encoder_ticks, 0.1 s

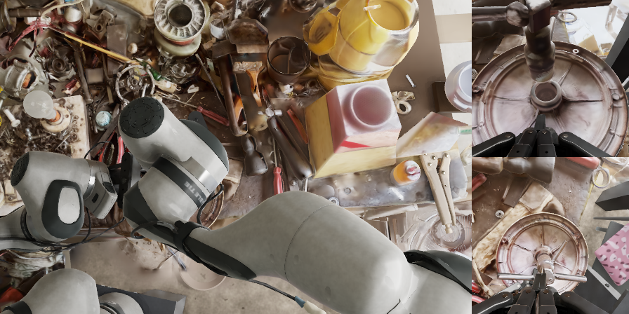R joints 36 26 22 -104 -9 122 117, 338 216 174, -8 -6 -99, -82 -56 10, 3. L joints -77 -49 122 -164 25 164 101, 319 267 29, 11 -67 -74, -99 -15 -1, 0. Camera 187 60 1212, 21 4 -98, 20 -98 0
2463,2340,2303,870,1949,3433,3383,3,1173,1493,3440,183,2333,3912,3192,0

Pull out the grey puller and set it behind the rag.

2462,2349,2307,879,1957,3435,3371,0,1167,1497,3454,187,2337,3911,3196,0
